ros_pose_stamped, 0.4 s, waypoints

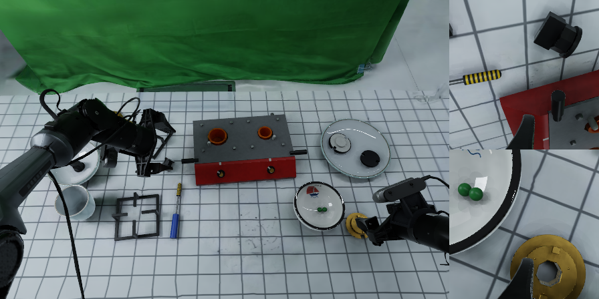R 275 -312 53, 44 18 -88, 39 -92 0, 75. L 415 154 94, 23 -46 -85, 96 -2 27, 82. Camera 89 18 676, 49 1 -87, 1 -100 0
right_pose: {position: {x: 0.2750, y: -0.3124, z: 0.0534}, orientation: {x: -0.950, y: -0.193, z: -0.239, w: 0.047}}
right_gripper: {position: 0.0751}
left_pose: {position: {x: 0.4147, y: 0.1544, z: 0.0939}, orientation: {x: 0.709, y: 0.651, z: -0.074, w: 0.259}}
left_gripper: {position: 0.0821}

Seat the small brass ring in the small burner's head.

right_pose: {position: {x: 0.2523, y: -0.2974, z: 0.0532}, orientation: {x: -0.943, y: -0.225, z: -0.238, w: 0.059}}
right_gripper: {position: 0.0761}
left_pose: {position: {x: 0.4603, y: 0.2064, z: 0.0893}, orientation: {x: 0.866, y: 0.437, z: 0.062, w: 0.235}}
left_gripper: {position: 0.0884}
